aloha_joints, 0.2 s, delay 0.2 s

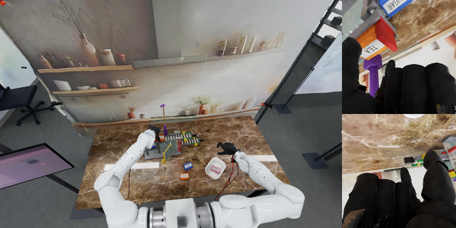R joints -66 -13 30 -85 -8 -19 -21, 463 -363 145, 15 80 -58, -98 19 0, 40, tips 0 -116 211, 11 -170 196, -24 -127 100, -12 -129 91, 9 -120 82. L joints 39 -56 -36 -92 52 17 -48, 576 119 232, 1 -20 -98, 100 8 -1, 58, tips -43 108 206, -27 177 202, -28 125 101, -16 122 93, 2 118 86. Camera -85 28 1237, 66 -3 -75, -7 -100 -2
[0.672, -0.971, -0.622, -1.608, 0.902, 0.293, -0.836, 0.58, -0.043, 0.108, 0.206, -0.027, 0.177, 0.202, -0.028, 0.125, 0.101, -0.016, 0.122, 0.093, 0.002, 0.118, 0.086, -1.156, -0.219, 0.528, -1.480, -0.137, -0.328, -0.358, 0.41, 0.000, -0.116, 0.211, 0.011, -0.170, 0.196, -0.024, -0.127, 0.100, -0.012, -0.129, 0.091, 0.009, -0.120, 0.082]

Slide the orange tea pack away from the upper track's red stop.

[0.706, -0.978, -0.608, -1.571, 0.913, 0.290, -0.776, 0.57, -0.043, 0.108, 0.206, -0.027, 0.177, 0.202, -0.028, 0.125, 0.101, -0.016, 0.122, 0.093, 0.002, 0.118, 0.086, -1.156, -0.219, 0.528, -1.480, -0.137, -0.328, -0.358, 0.44, 0.001, -0.116, 0.211, 0.011, -0.170, 0.196, -0.024, -0.127, 0.100, -0.012, -0.129, 0.091, 0.009, -0.120, 0.082]
